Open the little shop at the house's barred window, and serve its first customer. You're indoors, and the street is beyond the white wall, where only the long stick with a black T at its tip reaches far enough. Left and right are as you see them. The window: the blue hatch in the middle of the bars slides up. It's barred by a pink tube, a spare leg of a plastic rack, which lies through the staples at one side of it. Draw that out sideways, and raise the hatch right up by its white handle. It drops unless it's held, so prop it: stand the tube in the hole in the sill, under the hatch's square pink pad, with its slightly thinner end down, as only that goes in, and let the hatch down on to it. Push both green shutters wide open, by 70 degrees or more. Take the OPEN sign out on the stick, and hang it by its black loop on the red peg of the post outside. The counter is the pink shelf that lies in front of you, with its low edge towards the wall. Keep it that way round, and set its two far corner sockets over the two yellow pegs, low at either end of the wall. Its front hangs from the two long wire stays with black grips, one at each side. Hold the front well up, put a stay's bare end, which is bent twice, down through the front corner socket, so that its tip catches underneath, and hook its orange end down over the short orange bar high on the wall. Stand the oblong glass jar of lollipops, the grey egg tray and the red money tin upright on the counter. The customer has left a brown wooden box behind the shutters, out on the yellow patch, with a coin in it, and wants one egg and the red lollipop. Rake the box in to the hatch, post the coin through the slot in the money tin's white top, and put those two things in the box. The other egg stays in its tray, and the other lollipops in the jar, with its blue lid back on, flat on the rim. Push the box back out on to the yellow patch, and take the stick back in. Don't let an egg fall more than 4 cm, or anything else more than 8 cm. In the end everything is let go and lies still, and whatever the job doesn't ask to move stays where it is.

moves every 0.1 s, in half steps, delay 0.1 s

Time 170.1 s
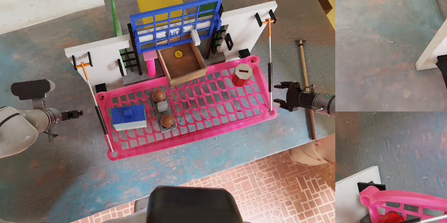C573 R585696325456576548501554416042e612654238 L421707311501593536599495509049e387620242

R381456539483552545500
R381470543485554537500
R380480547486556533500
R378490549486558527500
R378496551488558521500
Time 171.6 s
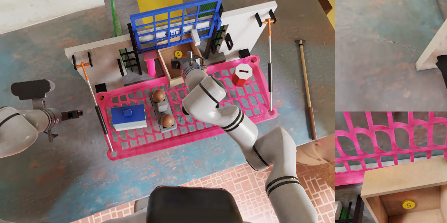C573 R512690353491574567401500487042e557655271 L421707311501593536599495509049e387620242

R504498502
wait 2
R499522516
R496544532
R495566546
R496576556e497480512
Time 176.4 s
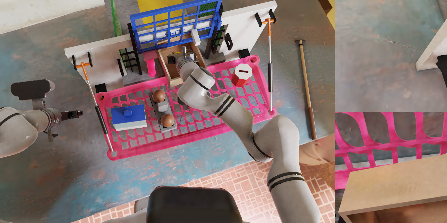C573 R509705365490574567401499486027e557647275 L421707311501593536599495509049e387620242

R545448427502466470490e584476506
R553478430504440450490
R563502434504434444490
R558506440504432444490
R558508442502432444490
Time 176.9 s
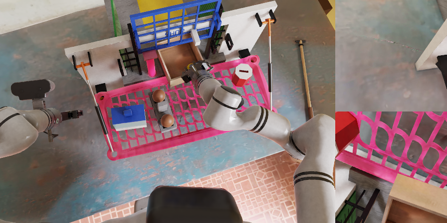C573 R520694345487575565424534445027e579642275 L421707311501593536599495509049e387620242

R558504446504432444490
R558500452502432446490
R559498456500432446490
R561490464500432446490
R560486470498430446490
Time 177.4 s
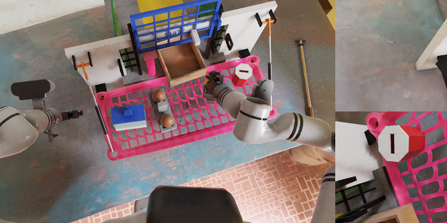C573 R532695334487580559488558419027e593631272 L421707311501593536599495509049e387620242

R563478483498430446490
R565474487496432446490
R566466497494434445490
R568462505492434445490
R567460511492434445490
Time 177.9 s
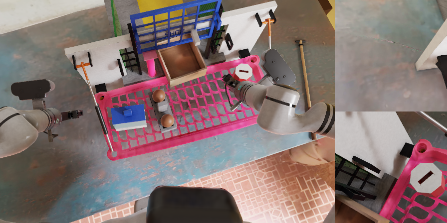C573 R549689329496587549573536442027e601612268 L421707311501593536599495509049e387620242

R570462509492436445490
R552468506495452460490
R538478503496466472490
R518490499497484486490
R506498498
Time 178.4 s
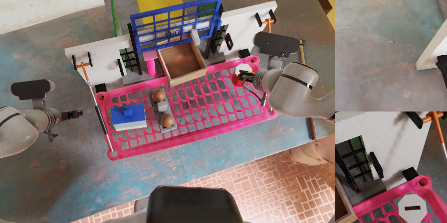C573 R562682331508589545598501481027e600603267 L421707311501593536599495509049e387620242

hold
R500502496
R500502496
R500502496
R500502496
R500502496
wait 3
R501516516
R504532534
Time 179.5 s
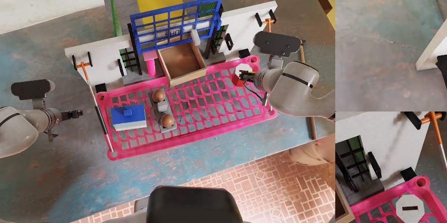C573 R563682332508589545598500482027e600604267 L421707311501593536599495509049e387620242

R508548555500498500490
R507556563
R506558553
R501556540
R500540522
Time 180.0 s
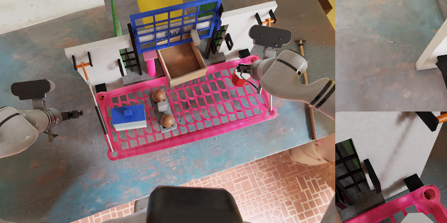C573 R564694344508589544598500482027e596612271 L421707311501593536599495509049e387620242

R501526508
R502510504
R504504504
R502500504
R502500504
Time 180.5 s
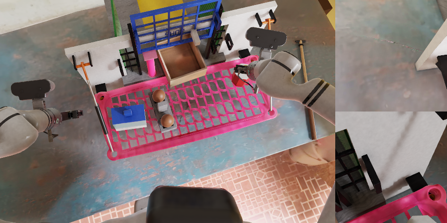C573 R564698345508589544598500483027e595615273 L421707311501593536599495509049e387620242

R502498504
R502498504
R504498504
R504498504
R502498504
R502498504
R502498504
R502498504
R502498504
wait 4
R500504500
R500508500
R500508500
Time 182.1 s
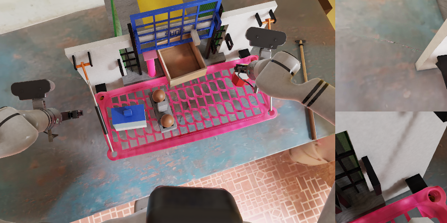C573 R564698346508589545599500483027e595616273 L421707311501593536599495509049e387620242

R502510498
R504512498
R502510498
R502510498
R502512498
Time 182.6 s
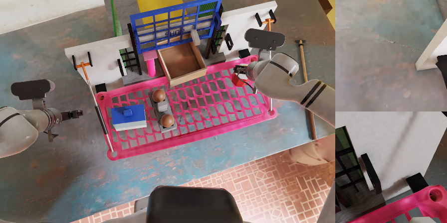C573 R564700346508589545599500483027e595617273 L421707311501593536599495509049e387620242

R502510498
R502510498
R500512498
R500512496
R500500500500500500490
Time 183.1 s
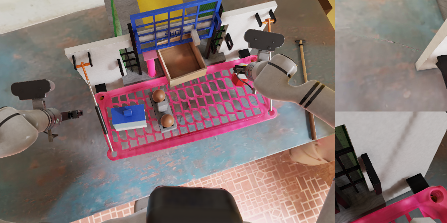C573 R564701347508589546599500483027e595617273 L421707311501593536599495509049e387620242

hold
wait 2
R500502500500500500514
R500502500500500500512
R500502498500500500510
R502502496
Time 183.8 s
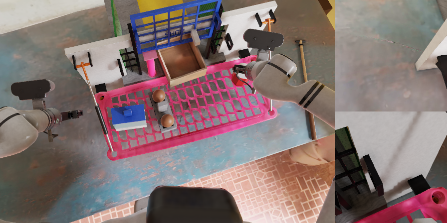C573 R564701347508588546599500483036e594617273 L421707311501593536599495509049e387620242

R504504496
R504504498
R504504498
R504504496
R502504496
R502504496
R502504496
R502504496
R502504496
R502502496
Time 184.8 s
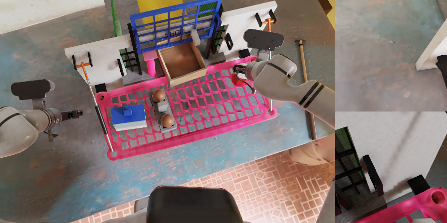C573 R564701347508588546599500483037e595617273 L421707311501593536599495509049e387620242

R502502498
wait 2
R497478486
R494456471498498500500
R444446464502468502500
R405454457504440502500
R381468451502426504500
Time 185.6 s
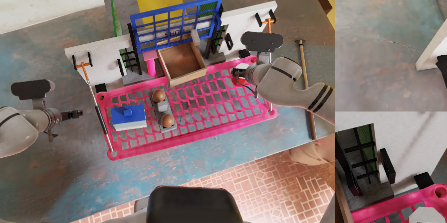C573 R558694340502589546600499499038e597613271 L421707311501593536599495509049e387620242

R381474453502422504500
R373476453502422504500
R373478451500422504500
R367478450500420506500
R367476450500422506500
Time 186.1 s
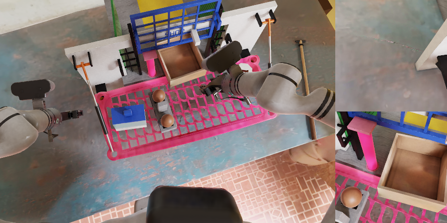C573 R528689328470588536575499566038e596613271 L421707311501593536599495509049e387620242

R367478448500422506500
R366478446498422504500
R368478444498422504500
R364476442498420504500
R393482452498438504500
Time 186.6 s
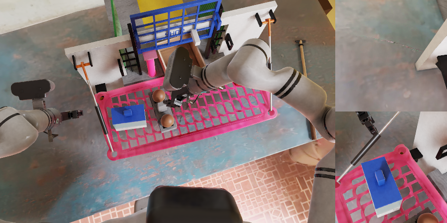C573 R497684316452588507512499599038e580617279 L421707311501593536599495509049e387620242

R419486460498456504500
R459492479498478502500
R481494491498494502500
R494496498
R494496500
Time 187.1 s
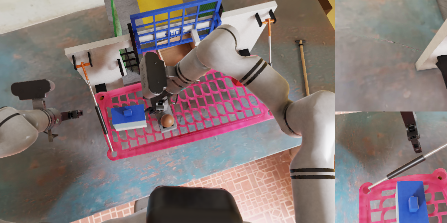C573 R484682310451587493486500599038e563618282 L421707311501593536599495509049e387620242

R494496500
R494496502
R494494502
R494494502
R494494500
R496496500
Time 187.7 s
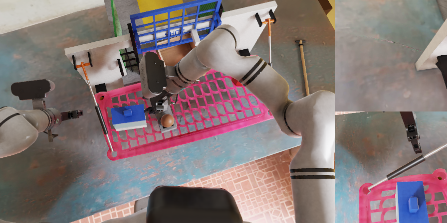C573 R484682310451587493486500599038e563618282 L421707311501593536599495509049e387620242

R496496500
R496496500
R496494500
R496494502
R496494502
R496496502
R496496502
R496496502
R496496502
R496496502
R496496502
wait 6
R482512497
R466524494
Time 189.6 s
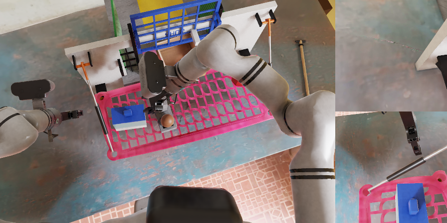C573 R483682310450587493486500599038e562618282 L421707311501593536599495509049e387620242

R451540490498500502500
R443550490
R455548489498498500500
R471538490
R482534497
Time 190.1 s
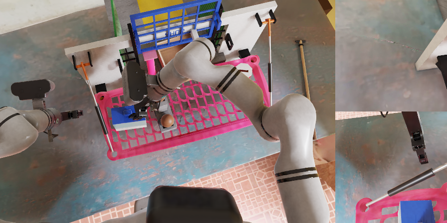C573 R471691308449585491486501599038e553623281 L421707311501593536599495509049e387620242

R482534497
R488528497
R492522497
R498512502
R500506502
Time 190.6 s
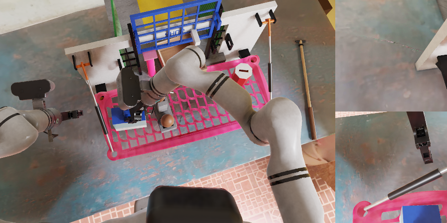C573 R467697307449585491486502599038e549626280 L421707311501593536599495509049e387620242

R502504502
R502504500
R504504500
R504502500
R504502500
R504504500
R504504500
R504504500
R504504500
R504504500
R504502500
R504502500500500500463
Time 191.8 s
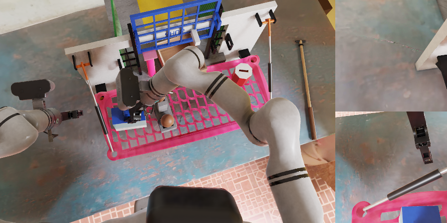C573 R467697307449586491486501599038e549627280 L421707311501593536599495509049e387620242

R504502500500500500463
R504502502500500500475
R502502502500500498487
R502500502500502498487
R502500498498500500487
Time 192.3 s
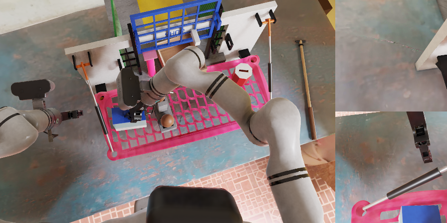C573 R467697307449586491486501599014e549627280 L421707311501593536599495509049e387620242

hold
hold
hold
hold
R500488500 L515478485498518502480
